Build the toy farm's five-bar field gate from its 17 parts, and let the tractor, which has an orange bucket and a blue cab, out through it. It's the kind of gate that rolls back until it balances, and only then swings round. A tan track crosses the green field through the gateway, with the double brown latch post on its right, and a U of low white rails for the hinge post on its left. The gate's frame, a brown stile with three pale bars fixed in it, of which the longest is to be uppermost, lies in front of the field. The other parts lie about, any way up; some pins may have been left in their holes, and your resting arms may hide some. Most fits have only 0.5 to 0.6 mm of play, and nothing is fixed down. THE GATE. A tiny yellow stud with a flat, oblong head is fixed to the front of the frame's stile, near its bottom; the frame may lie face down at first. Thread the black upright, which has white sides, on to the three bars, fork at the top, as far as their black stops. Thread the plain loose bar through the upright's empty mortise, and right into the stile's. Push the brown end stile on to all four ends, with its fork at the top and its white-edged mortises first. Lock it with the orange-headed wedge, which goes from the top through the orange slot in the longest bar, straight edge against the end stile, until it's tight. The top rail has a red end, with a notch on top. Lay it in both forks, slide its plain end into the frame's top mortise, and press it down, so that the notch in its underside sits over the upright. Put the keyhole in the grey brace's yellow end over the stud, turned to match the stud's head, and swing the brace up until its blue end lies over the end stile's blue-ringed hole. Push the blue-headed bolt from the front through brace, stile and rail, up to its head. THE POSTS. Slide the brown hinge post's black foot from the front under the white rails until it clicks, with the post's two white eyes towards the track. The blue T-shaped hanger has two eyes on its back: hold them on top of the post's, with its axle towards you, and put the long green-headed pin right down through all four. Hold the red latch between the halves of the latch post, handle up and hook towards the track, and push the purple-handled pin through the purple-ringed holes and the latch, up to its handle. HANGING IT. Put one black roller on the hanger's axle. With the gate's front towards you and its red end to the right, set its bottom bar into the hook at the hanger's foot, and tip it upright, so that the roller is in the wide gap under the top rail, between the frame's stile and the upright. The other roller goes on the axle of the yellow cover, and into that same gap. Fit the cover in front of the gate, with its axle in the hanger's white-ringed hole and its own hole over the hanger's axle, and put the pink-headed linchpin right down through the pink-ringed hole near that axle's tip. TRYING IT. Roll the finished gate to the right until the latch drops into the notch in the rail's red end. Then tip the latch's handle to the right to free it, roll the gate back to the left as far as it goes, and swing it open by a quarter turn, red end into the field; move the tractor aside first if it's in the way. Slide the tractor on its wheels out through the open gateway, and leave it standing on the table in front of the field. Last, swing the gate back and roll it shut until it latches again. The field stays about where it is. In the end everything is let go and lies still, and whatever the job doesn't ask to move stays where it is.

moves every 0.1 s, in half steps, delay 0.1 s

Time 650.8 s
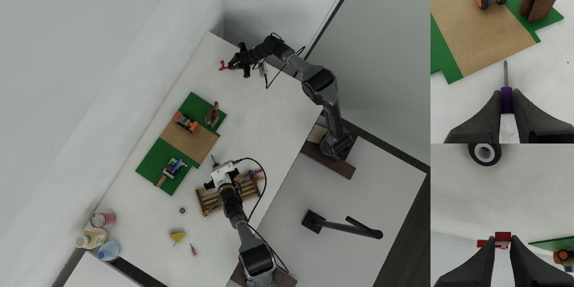C581 R513851385433574490518503402015 L500856283475567570588486545012

R477450472521478499490 L520466558537480469490
R473442465527472498490 L519466556536480467490
R468436458532466500490 L516464555536482467490
R467434452537460499490 L517460553538484466490
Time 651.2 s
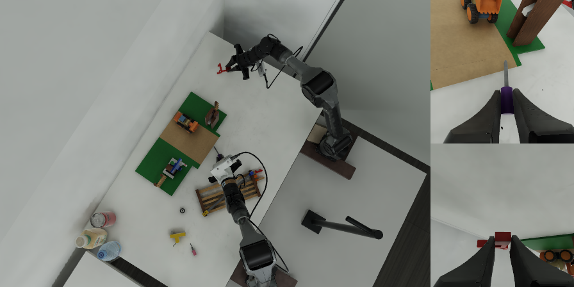C581 R510846380436576488531511406015 L503852292477557579579464549012

R466434450538460498490 L517458553538484466490
R469436451540460497490 L518456550540484465490
R471436454540460497490 L519454549540486465490
R472436456541460499490 L518452547540486465490
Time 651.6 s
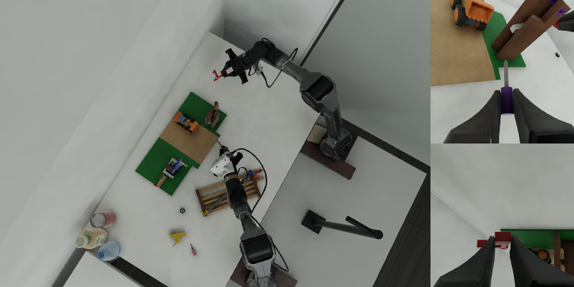C581 R506840373440579487549524416015 L506849299479548585567444549012

R472436456542462501490 L517450545540488465490
R473436458542462501490 L518448543541490464490
R474436460543464502490 L517446541541490464490
R475436461543464502490 L519444540541492464490
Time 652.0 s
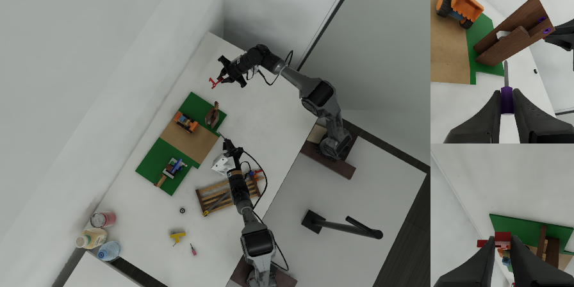C581 R503834363446583488570536438015 L509846306480535592547422540012

R476436463544464504490 L518442538541492464490
R476434463546464503490 L517440537541494464490
R477432465546464503490 L517440532541494464490
R479432464547464505490 L516440530541496464490
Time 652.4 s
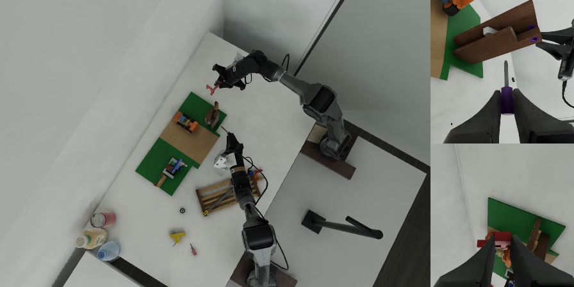C581 R500828355450586492581544462015 L512842312481523595527408527012

R480432466548464507490 L516438528543496463490
R479430468548464507490 L512440525541498467490
R480428470549466508490 L511440523537498469490
R480428470549466508490 L494448525529500478490
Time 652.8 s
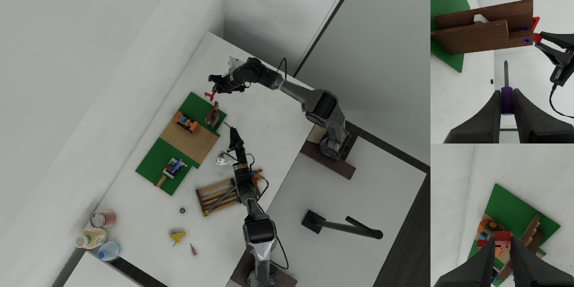C581 R499821347452588498587547490015 L515839316481510598507401512012

R481426472550466510490 L481454527521502488490
R479424473551468512490 L482458520514502496490
R477420476553468515490 L487460510513502502490
R477418476553468515490 L493464504509502504490
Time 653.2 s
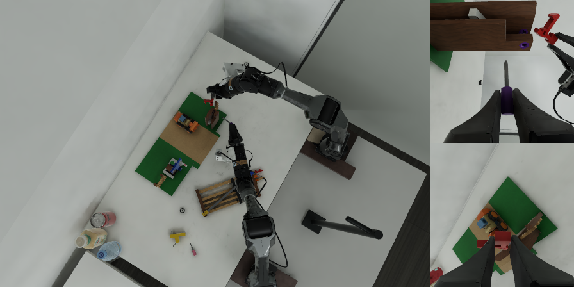C581 R498815340452588505587546517015 L514838320480505598498400505012

R477418476554468517490 L497466502509502504490
R479418475554468517490 L497462502509502504490
R479418475555468519490 L497460502509502504490
R479424475555468519490 L498464501508502502490
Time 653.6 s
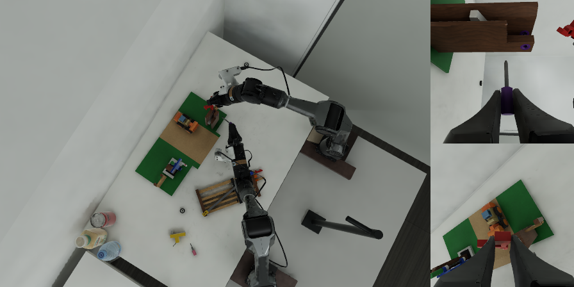C581 R498808333450586513581541542015 L513838320481505598498400505012

R477430476556468520490 L498468501508502502490
R477442476556470520490 L500476500505500501490
R477448476554470521490 L500486500
R478466478548472523490 L500494500
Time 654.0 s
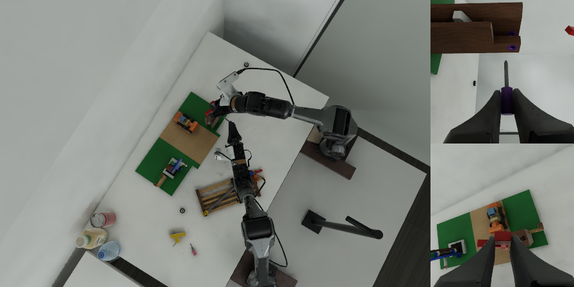C581 R498803327446581522571530564015 L513834320482502598499400502012

R476480479542474524490
R477494485535478524490
R476500491528482523490
R476500495522486522490
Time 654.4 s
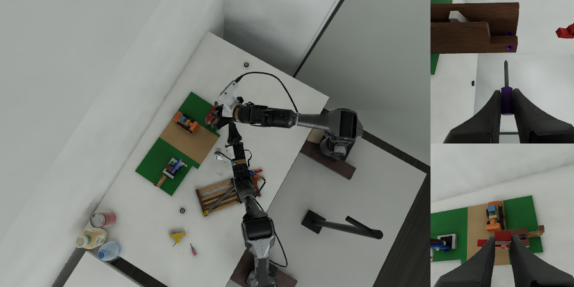C581 R499808323442577527562520576015 L513833320482501598499400501012

R475498496518488522490
R476484498515490521490
R475482501512490521490
R474480504512490521490
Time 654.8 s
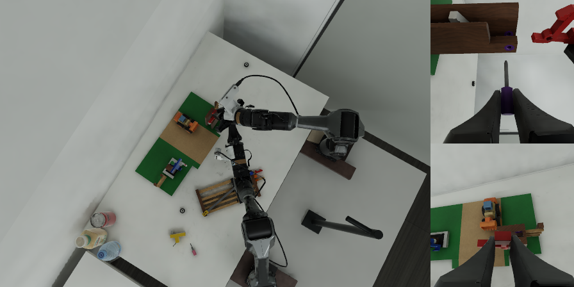C581 R500814323441575529561518577015 L513833320482501598499400501012

R474480506512490521490
R473478505512492521490
R474478506511492519490
R474478506511492519490
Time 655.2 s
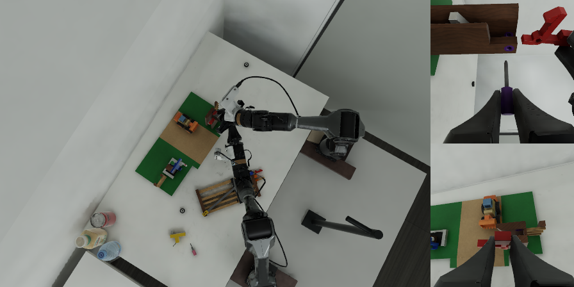C581 R501817322440575528560519578015 L513833320481501598499400501012

R474480506511492519490
R474480506511492519490
R474476506511492519490
R474470506513492518490
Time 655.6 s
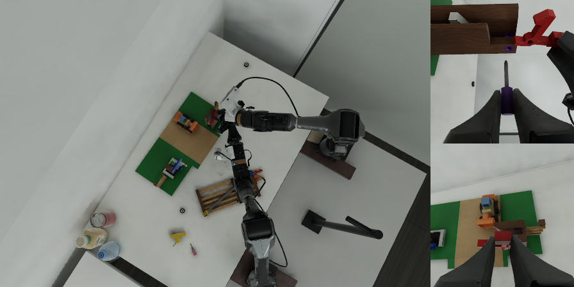C581 R501819323440575528560519578015 L513833320481501598499400501012

R473468505512492516490
R472466503510490517490
R472466503510490517490
R472466503510492517490
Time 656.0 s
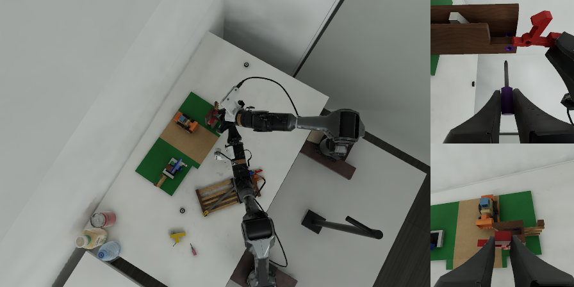C581 R501819323440574529560518578015 L513833320481501598499400501012

R475470501509492516490
R479476501507494512490
R486482499503496510490
R492488498501498506490
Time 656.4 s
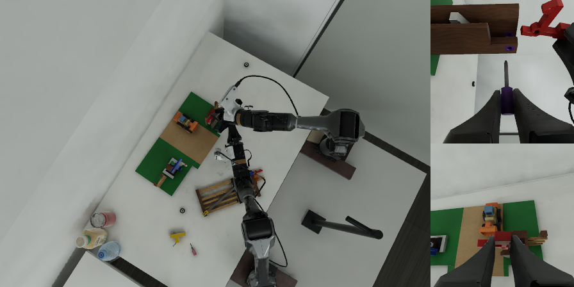C581 R498816324435570530556518581015 L513833320481502598499400501012

R496492498
R499496498
hold
hold
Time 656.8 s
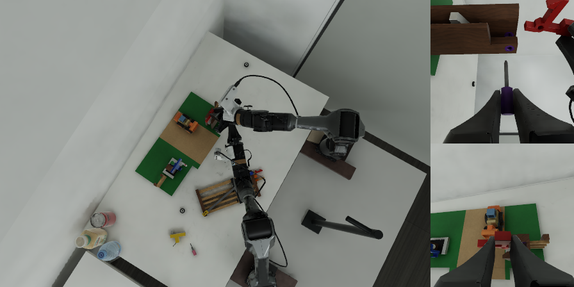C581 R498816324434569530556519581015 L513833320481501598499400501012

L495500499
L488496500501496502490
L488496500
L486494499502496503490
L486494499
L487496498
L490496499
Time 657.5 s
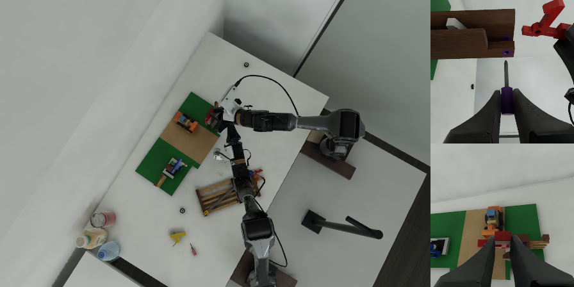C581 R498815324433568530556519581015 L511833320480501598500400501012

L495498499
hold
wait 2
L496498500
L495498503
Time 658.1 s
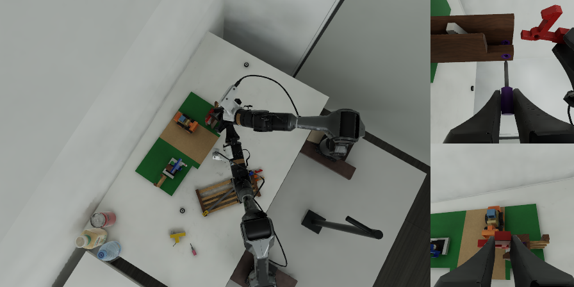C581 R498815324433568530556519581015 L510832320479501598501400501012

L493498504
L494500506
L496504505
L494506506
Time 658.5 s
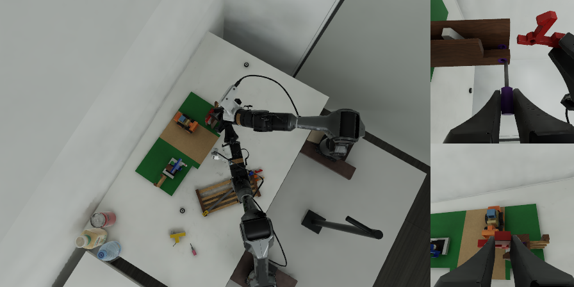C581 R498815324433568530556519581015 L509831321479500598501400500012

L491506505
L490506506
L488506507
L485508506
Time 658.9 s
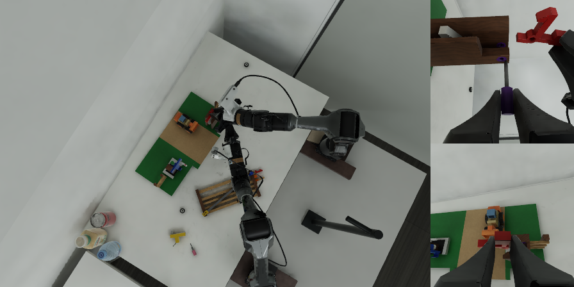C581 R498815324433568530556519581015 L510831321480500598502400500012

L484506505
L483506503
L482506501
L482508501
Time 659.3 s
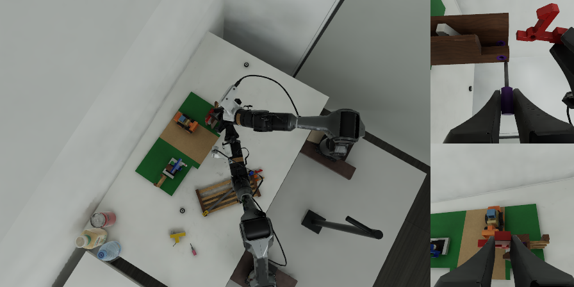C581 R498815324433568530556519581015 L510831322481500598502400500012

L482508501
L484506500
L486506499
L486506496
L487506498
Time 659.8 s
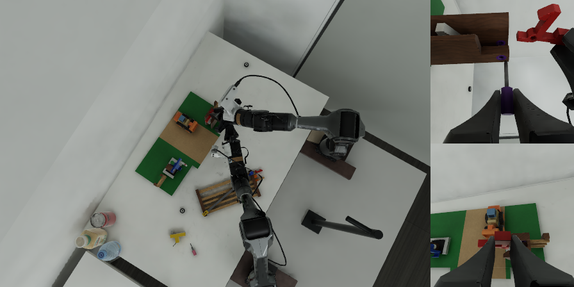C581 R498815324433568530556519581015 L510831323481499598502400500012

L489506497
L489506497
L489506497
L491506496
L491506496
L491506496
L491506496
L492504498
L492504498
L492504498
L492504498
L492504498
L492504498
L492504498
L497504495
L501504490
L501504490
L507506489
L512504486
L513502487
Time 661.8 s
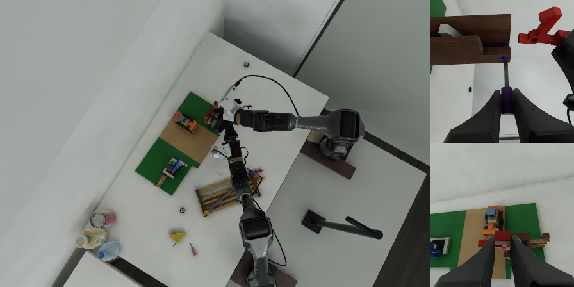C581 R498815324433568530556519581015 L509831322481500598501400500012

L514500492
L523494496
L523494496
L523494496
L523494496
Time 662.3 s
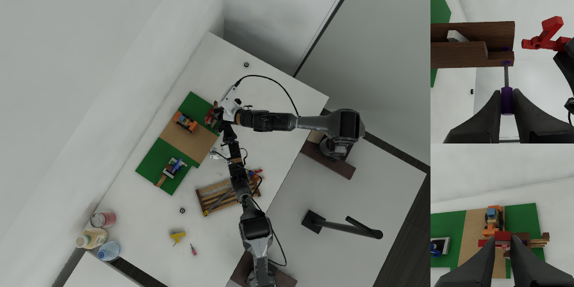C581 R498815324433568530556519581015 L508832321478500598500400500012

L521496497
L520496498
L518496503
L520490507
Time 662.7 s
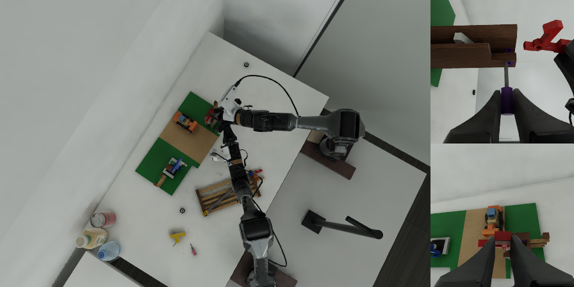C581 R498815324433568530556519581015 L508833320477502597500400502012

L520488507504504502490
L517488506
L515490505
L512492505
L506494503
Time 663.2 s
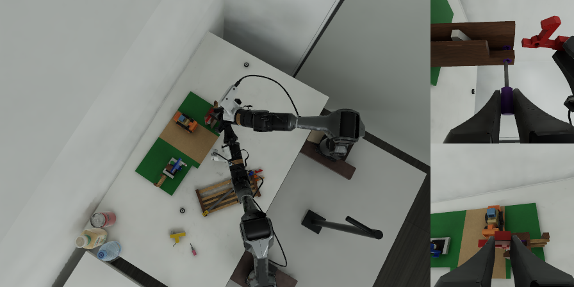C581 R498815324433568530556519581015 L509833320478501597500400501012

L504496502
L501496502
L501496502
hold
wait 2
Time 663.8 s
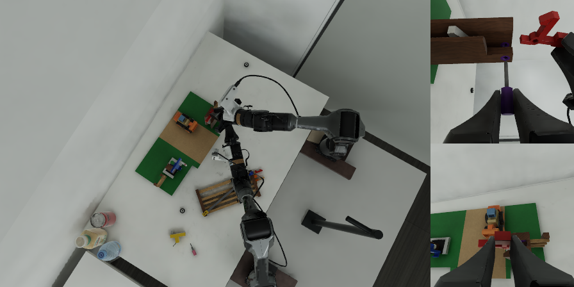C581 R498815324433568530556519581015 L510832320478500598500400500012

hold
L501500502
L501500506
L504502507
L505504509
L503510505
L499514503
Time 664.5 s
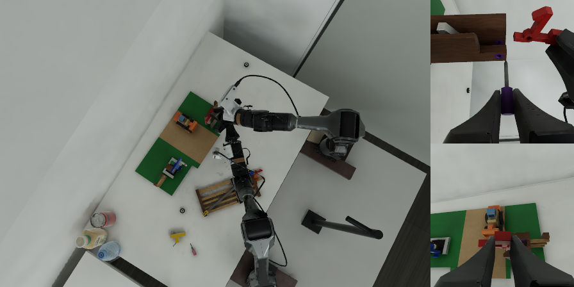C581 R498815324433568530556519581015 L510830321478498598501400498012

L498518501
L498518501
L498518501
L498520501
L498518501
L500514500
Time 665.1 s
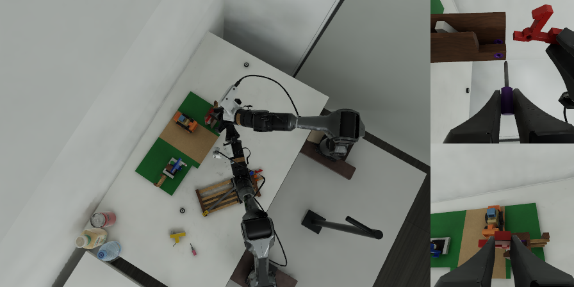C581 R498815324433568530556519581015 L510830322478498598501400498012

L499508498
hold
hold
hold
L499504498
L498506497
L498504497
L499504498
L499504498
L499504498
L498504497
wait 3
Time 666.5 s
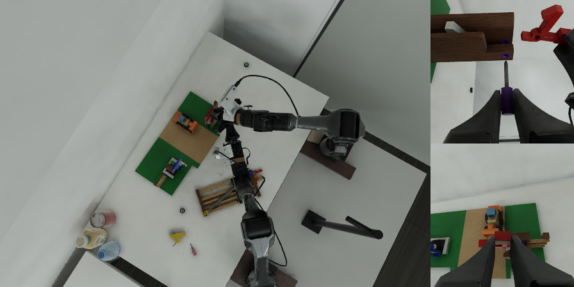C581 R498815324433568530556519581015 L510832322478500598500400500012

hold
hold
hold
L499500498
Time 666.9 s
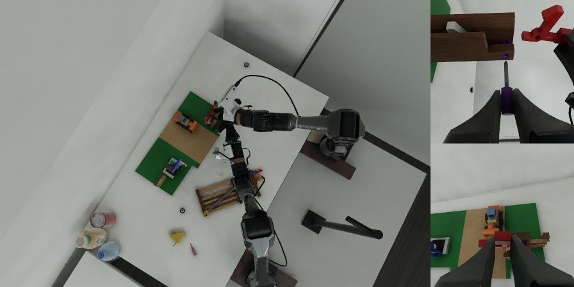C581 R498815324433568530556519581015 L510833321478500598500400500012

hold
hold
hold
hold
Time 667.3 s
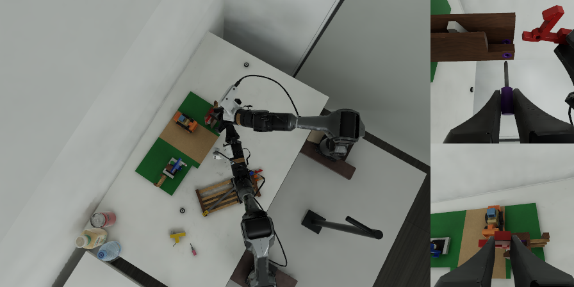C581 R498815324433568530556519581015 L510833321478500598500400500012

L498496501
L499496503
L498496501
L498496501
L498496501
L498496501
L498496501
L498496501
L498496501
L498496501
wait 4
L499496503
L501496502
L498494504
L496494505
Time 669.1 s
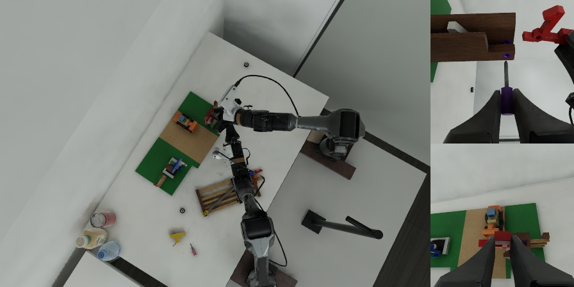C581 R498815324433568530556519581015 L510833321478500598500400500012

L494494506
L494496506
L494498506
L493502504
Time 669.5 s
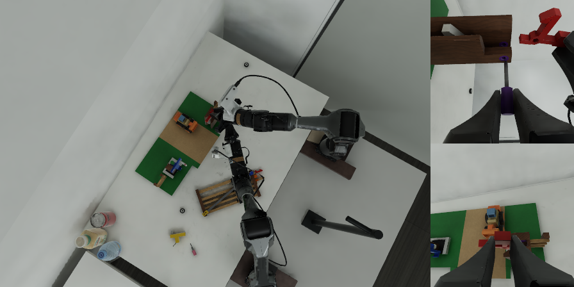C581 R498815324433568530556519581015 L509832322478500598500400500012

L493502504
L489502504
L487504505
L485504506
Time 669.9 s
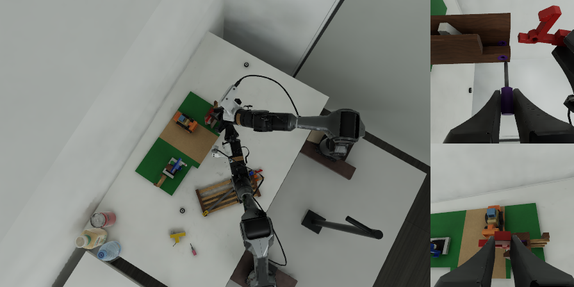C581 R498815324433568530556519581015 L510831323479500598501400500012

L484504505
L483504503
L484504500
L484504500
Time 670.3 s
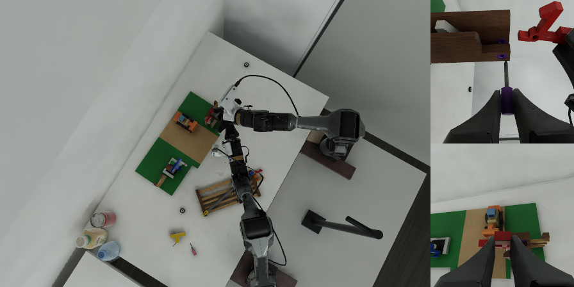C581 R498815324433568530556519581015 L510831323480500598501400500012

L484504500
L486504499
L485504497
L486504496
